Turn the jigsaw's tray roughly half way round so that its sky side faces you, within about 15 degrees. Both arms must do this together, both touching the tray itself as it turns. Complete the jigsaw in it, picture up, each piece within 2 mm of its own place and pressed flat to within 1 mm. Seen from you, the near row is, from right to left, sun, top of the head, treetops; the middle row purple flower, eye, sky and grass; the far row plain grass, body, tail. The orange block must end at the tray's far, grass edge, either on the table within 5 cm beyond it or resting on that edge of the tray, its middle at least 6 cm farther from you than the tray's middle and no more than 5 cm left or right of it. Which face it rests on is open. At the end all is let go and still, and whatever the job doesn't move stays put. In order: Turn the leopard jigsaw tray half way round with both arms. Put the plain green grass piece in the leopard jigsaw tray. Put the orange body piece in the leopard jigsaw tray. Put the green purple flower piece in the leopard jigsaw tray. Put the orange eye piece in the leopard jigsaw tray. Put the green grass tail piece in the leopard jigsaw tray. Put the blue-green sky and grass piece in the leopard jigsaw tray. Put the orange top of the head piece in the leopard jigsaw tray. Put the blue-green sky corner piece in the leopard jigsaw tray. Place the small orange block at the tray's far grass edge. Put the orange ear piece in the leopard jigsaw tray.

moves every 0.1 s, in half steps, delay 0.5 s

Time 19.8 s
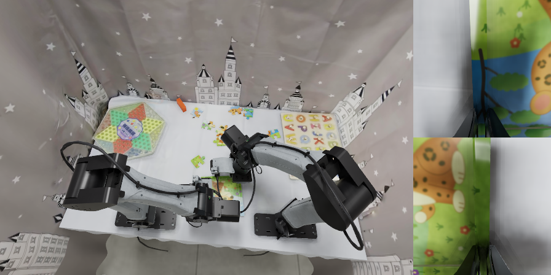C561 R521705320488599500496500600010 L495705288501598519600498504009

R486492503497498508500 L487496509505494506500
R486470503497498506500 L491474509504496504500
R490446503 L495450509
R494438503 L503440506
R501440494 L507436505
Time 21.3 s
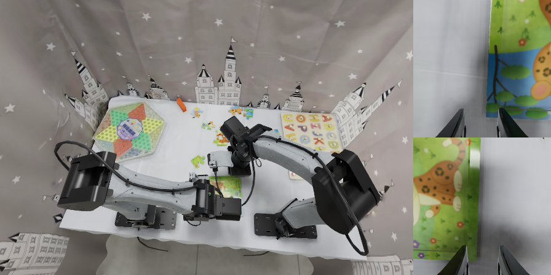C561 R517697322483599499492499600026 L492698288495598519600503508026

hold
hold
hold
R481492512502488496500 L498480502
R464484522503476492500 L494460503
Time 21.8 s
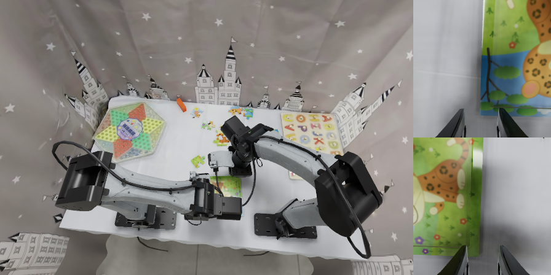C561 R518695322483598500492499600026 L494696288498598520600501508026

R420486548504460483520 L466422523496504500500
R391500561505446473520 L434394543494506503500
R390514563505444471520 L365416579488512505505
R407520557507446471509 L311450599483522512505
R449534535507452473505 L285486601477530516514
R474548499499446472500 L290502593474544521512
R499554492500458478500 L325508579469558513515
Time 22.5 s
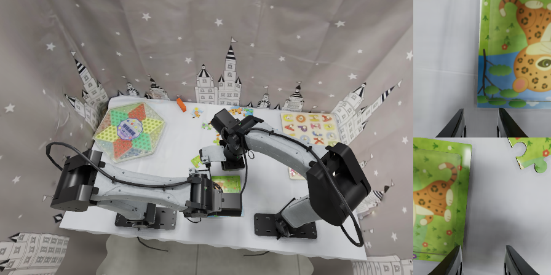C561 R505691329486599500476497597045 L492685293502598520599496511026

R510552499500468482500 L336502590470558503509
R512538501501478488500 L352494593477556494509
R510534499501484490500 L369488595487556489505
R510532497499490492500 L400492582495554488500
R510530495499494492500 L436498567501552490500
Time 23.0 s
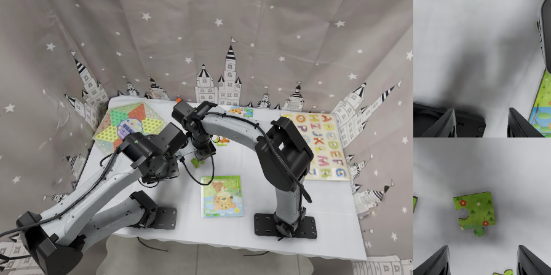C561 R488695338496600502449496586054 L459677313496599513598501521046

R512530495499494490500 L475496549507544491500
R511530493497496490500 L484498540507530491500
R511530493497496490500 L491500531507518491500
R509526493497496492500 L499502526505512493500
R508516495 L504502524507510493500
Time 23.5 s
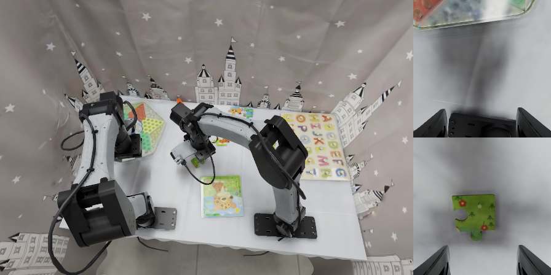C561 R488696339497600503442495582054 L434676324497600496600503508055

R502504500 L506502522507508493500
L506504520507506493500
L506504520507504493500
L506504520507504493500
L506504518505504493500
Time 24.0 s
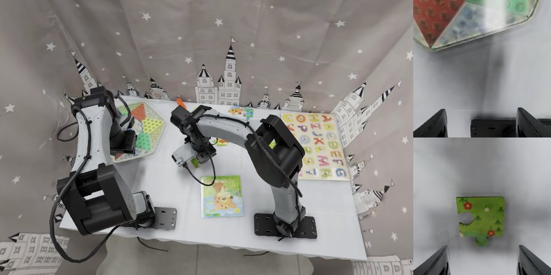C561 R490700338501600502441499581054 L431676327497600496600502497055

L505502514504502496500
L503500508
L500498504
hold
hold
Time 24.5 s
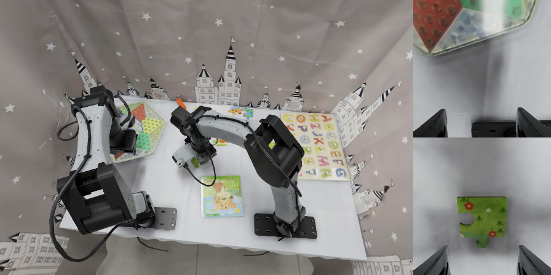C561 R490700338501600502440499580054 L431676328499600498600501495055

hold
hold
R498506498
R496514496
R493522495
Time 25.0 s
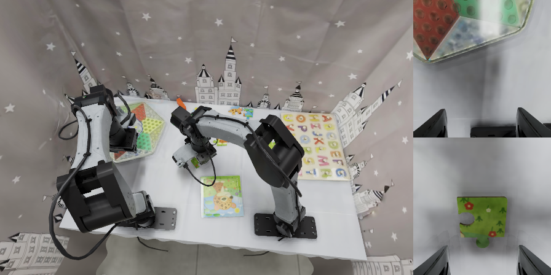C561 R490700338501600502440499580054 L432676330501600499600499494055

R495530492
R499530494
R500526496
R500520498
R500518498
R502516498
R502514498
R504512496
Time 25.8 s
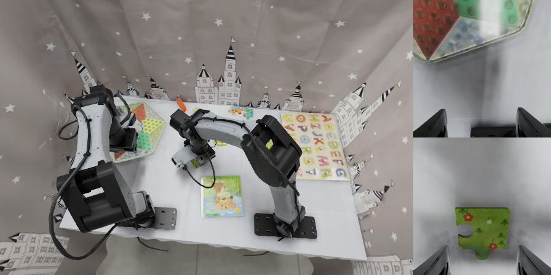C561 R489704337501600502439499580054 L431676330501600499600499494055

R504510496
R504510496
R504508496
R504508496
R504506496
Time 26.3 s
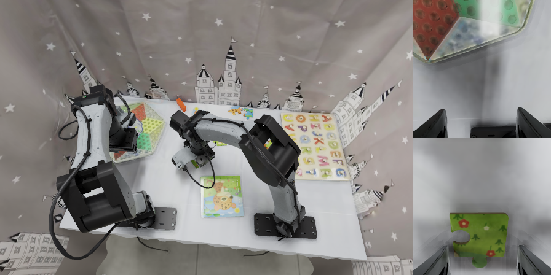C561 R488705338500600503439498580054 L431676330501600499600499494055

hold
hold
hold
R500502500500500500481
R500502498500500500481
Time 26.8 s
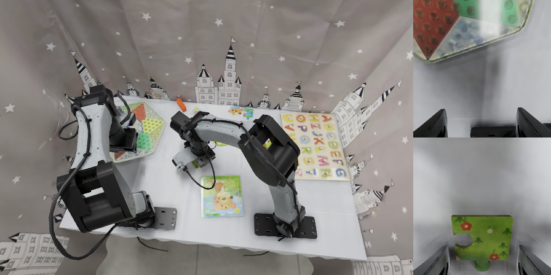C561 R489706337501600502440499580054 L432676329501600499600499494055

R500502500500500500489
hold
hold
hold
R500486498500502500506
R500472498500504500500
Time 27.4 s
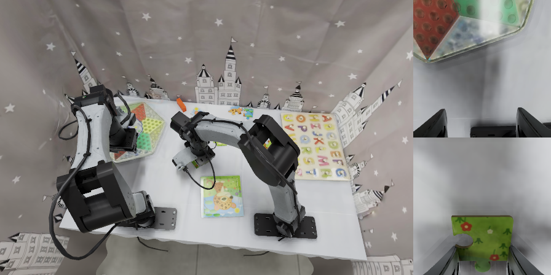C561 R489706337501600503440498580039 L432676329501600499600499494055

R509440491500534500500
R519408484500564500500
R539406472502598502500
R555414463504622504500
R574444451504638502500
R587470445500646500500
R585482447500650500500
R580480454504652502500
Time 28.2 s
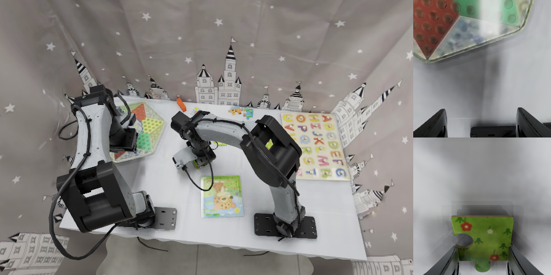C561 R492700335503600501460500592039 L432676329501600499600499494055

R567480463507648505500
R559482466509642505500
R538496474509628505500
R522508478509616505500
R505516485509598505500
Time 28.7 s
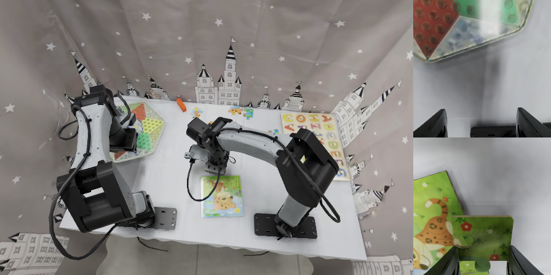C561 R510696321506600498541499591039 L432676329501600499600499494055

R497518490509584507500
R487510495509564509500
R486504501509552509500
R486498505509540509500
R487494507509530509500
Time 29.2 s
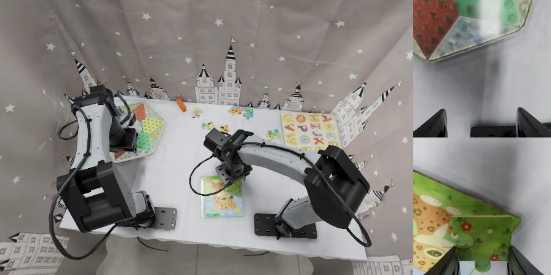C561 R521698312507600496592495539039 L432676329501600499600499494055

R489492507509520507500
R489488507509512507500
R491486509509506507500
R493486509507504505500
R495486509507502505500
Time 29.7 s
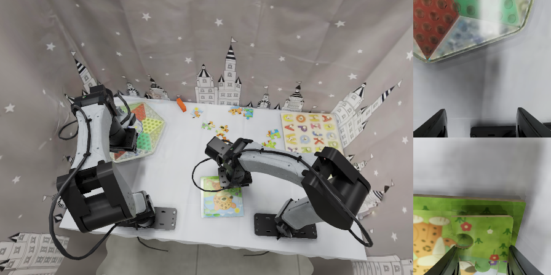C561 R520702309505600495600495508039 L432676329501600499600499494055

R495486509507502505500
R495486509507500505500
R497492508
R499496506
R500500504
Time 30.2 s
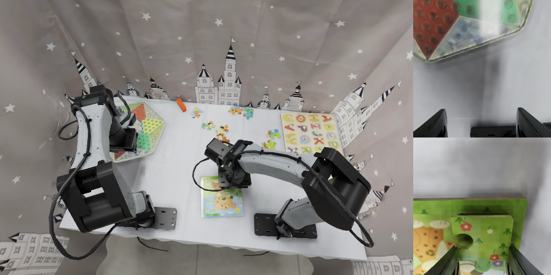C561 R520703309504600496600496503039 L432676329501600499600499494055

R500498504
R500500504
hold
hold
hold
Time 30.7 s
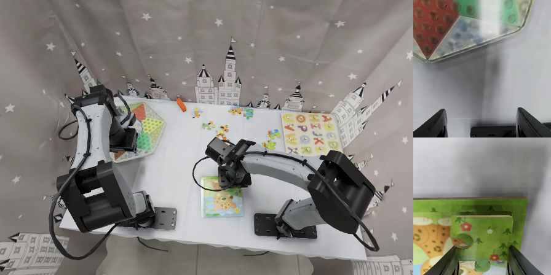C561 R519701309501600498600499503039 L432676329501600499600499494055

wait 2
R502504502
R504508504
R504512498
R505518491
R507516489
R507516487
R507514487
R507514487
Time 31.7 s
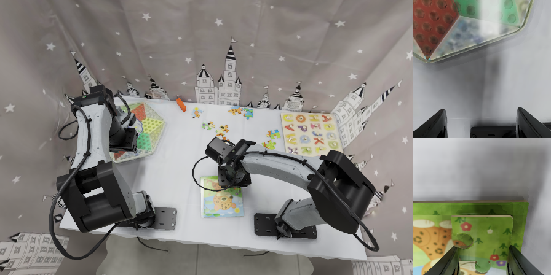C561 R518701310501600500600499503039 L432676329501600499600499494055

R505510487
R501506492
R501504492
R503504494
R503504494
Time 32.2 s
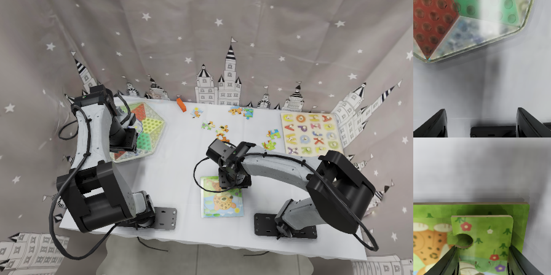C561 R520704309501600499600499504039 L432676329501600499600499494055

R503504494
R503504494
R502502496
hold
hold
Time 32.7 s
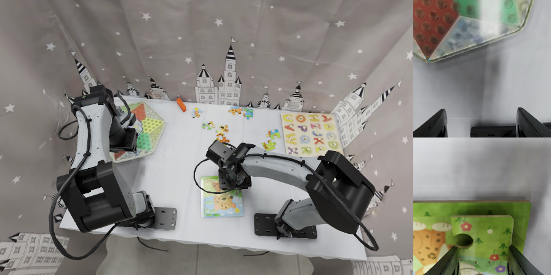C561 R519704309501600499600499504039 L432676329501600499600499494055

hold
R500500500500500500516
R500500500500500500516
R500500500500500500510
hold
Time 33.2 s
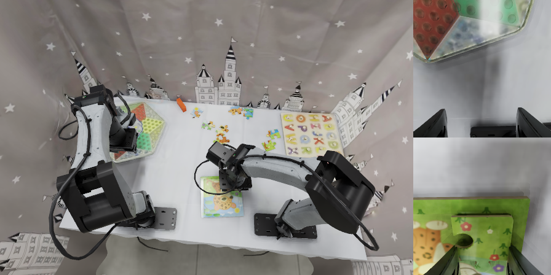C561 R520704308502600499600498503039 L432676329501600499600499494055

hold
hold
R502476502 L517504504
R506452501 L533508509
R551408511500502500500 L580518520500496500500
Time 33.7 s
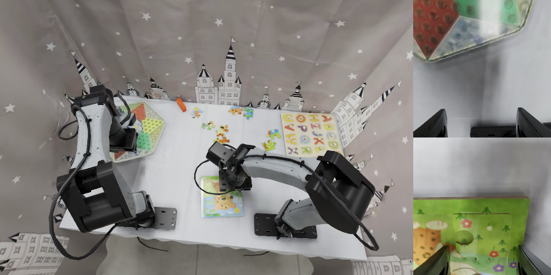C561 R520704308502600499600498503054 L432676329501600499600499494055

R595374523 L617528529500492500500
R668386532496506496500 L658542537500486498500
R718414527491500491500 L677552543500478498500
R722446512485492489500 L690556550500472498500
R693458503485480491500 L694554555502466498500
R645460508490470497500 L689542564508464497500
R618464515492468501500 L683538565508466495500
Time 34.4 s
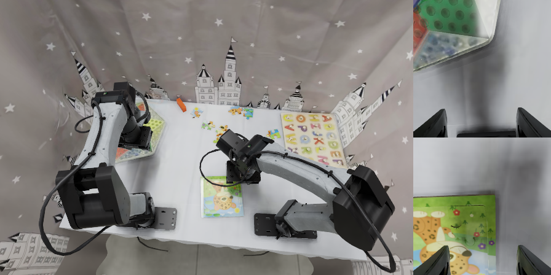C561 R530688314497600505600503495054 L448678333500600500599500488055

R590474513494470503500 L660536553506470495500
R572478513496476502500 L641534543504474496500
R549484507496480502500 L611534529502478498500
R535486507498484502500 L592536521500482498500
R520490504498488504500 L559542510500484500500
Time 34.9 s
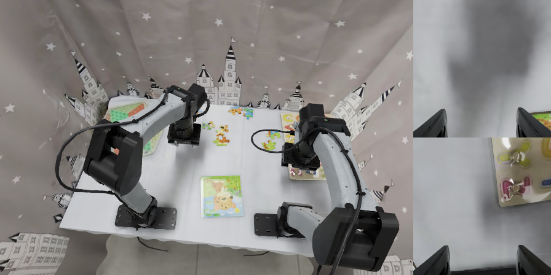C561 R571679319503600500599497484054 L487688342498600498600502494055

R510492503498492504500 L537548504498486500500
R504494504498494504500 L518544498498488500500
R502494504 L512540499498492500500
R500494502 L508534495
R500494502 L503532492
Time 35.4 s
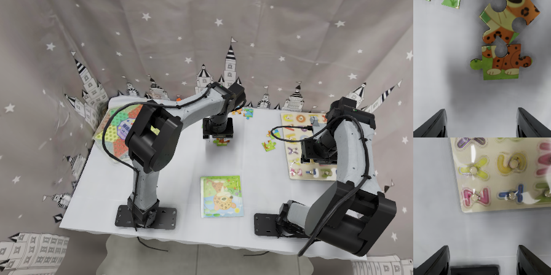C561 R582676321503600499600497492054 L510694350500600500600500504055

R500494502 L501530488
R502496502 L501526488494498503500
L499526486494498505500
L499526486494498505500
L499526486494500505500
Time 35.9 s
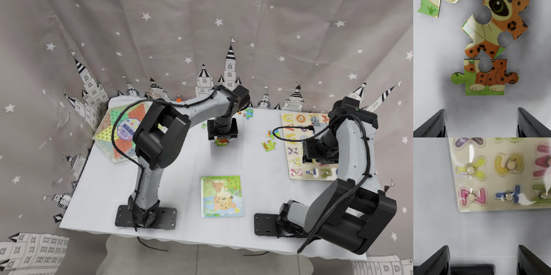C561 R583676321503600498600497494054 L512697352501600501600499509055

R496498502 L499522488
L501512492
L502502498
hold
hold
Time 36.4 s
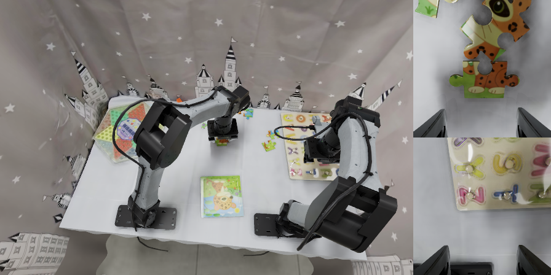C561 R583676321502600498600497495054 L512699351500600500600500509055

hold
L502506502
L504514504500502500500
L506520503
L506526503500504500500
L504522502
L502518502
L502514502
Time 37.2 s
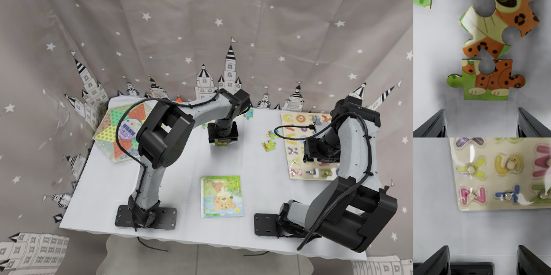C561 R583675321502600498600498495054 L512701350499600499600501509055

L502512502
L500510500
L500510500
L500508500
L500506500
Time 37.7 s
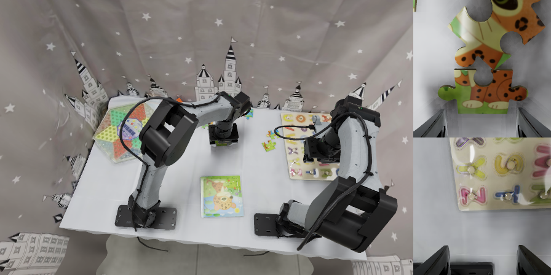C561 R583675321502600498600498495054 L513705350499600499600501509055

L500504500
hold
hold
hold
hold
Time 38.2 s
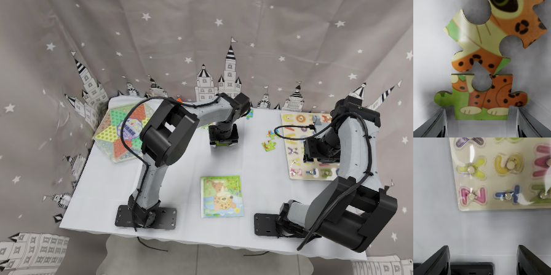C561 R583675321502600498600498495054 L513706351499600500600501509055

hold
L498502498500502500479
L498502498500500500479
L496502498498500502489
L496502498
L496502498
L496502498
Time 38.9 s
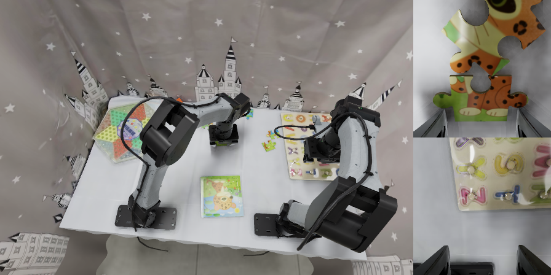C561 R583675321502600498600498495054 L513706351500600500600500508046

L496486496498504502500
L496470496498508502500
L495444490498540502500
L499420486500572500500
L504420476504608496500
L506424461503634494500
L505434449505648491500
L503452443503656492500
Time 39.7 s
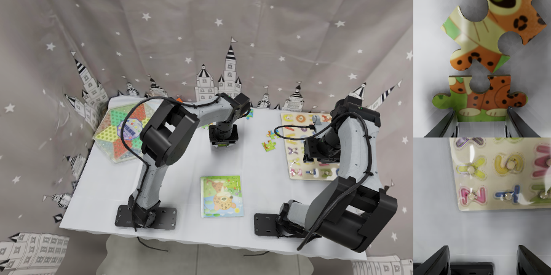C561 R583675321502600498600498495054 L512705349498600497600502503038

L498464442503658494500
L503468445503660492500
L505468447505662489500
L509466451505662485500
L511466453505662485500
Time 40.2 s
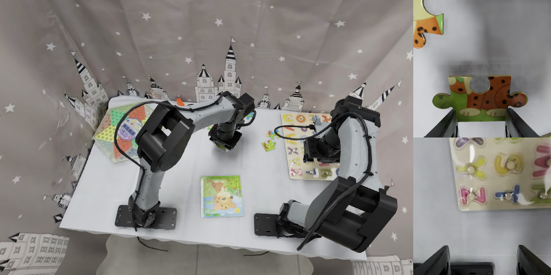C561 R583675321502600498600498495054 L511698339497600496574500433038

L516468456504660483500
L514478460505654485500
L511486465505648485500
L508496475505632485500
L508502483504620483500
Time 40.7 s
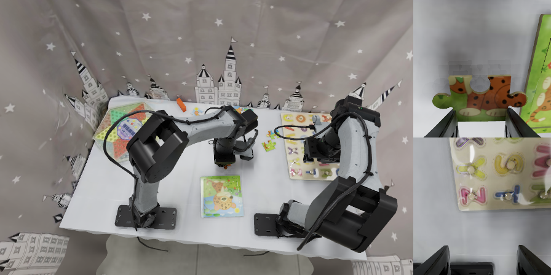C561 R583675321502600498600498495054 L507697326493600494485494401038

L511500491504600483500
L514498495506586483500
L518490498506568483500
L516486498506554483500
L516482502507540485500
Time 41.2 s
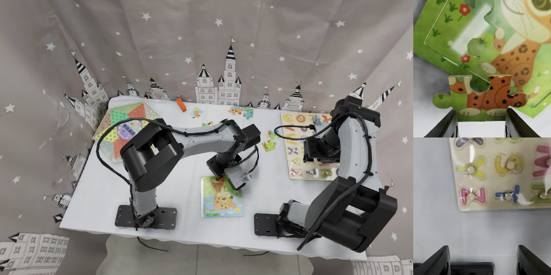C561 R583675321502600498600498495054 L504700319492600495415490448038

L514482503507530487500
L515480505505520487500
L515478505505512487500
L513478505505506489500
L510478503505504489500
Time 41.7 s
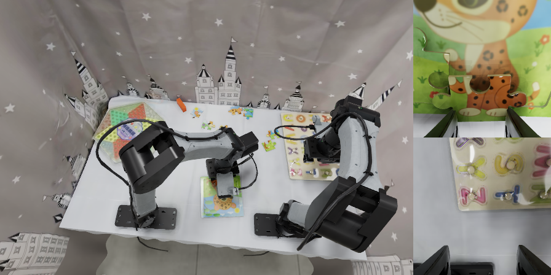C561 R583675321502600498600498495054 L503704318493600496401492487038

L510478503505502489500
L510480503503500492500
L508486501501500494500
L504494500
L504496500
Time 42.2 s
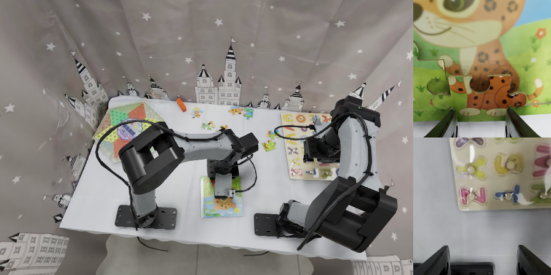C561 R583675321502600498600498495054 L504704318494600497400494496038

L504498500
L504498500
L504498500
L504498500
hold
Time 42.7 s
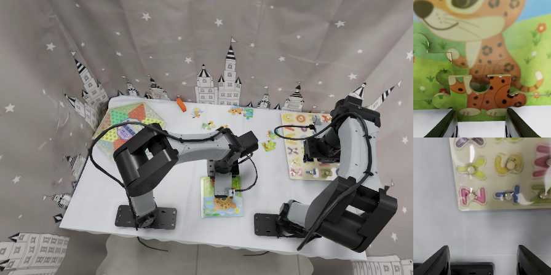C561 R583675321502600498600498495054 L505702318497600499400497496038

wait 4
L502502498
L501508492
L499512488
L497514488
L491518487
L487518485
L487516487
L487512491
L489510495
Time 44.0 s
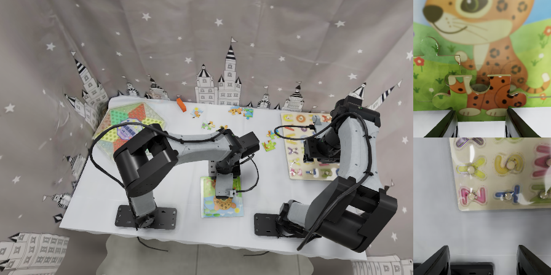C561 R583675321502600498600498495054 L507702318499600499400499498038

L489510495
L487510495
L487510493
L489508495
L494504497
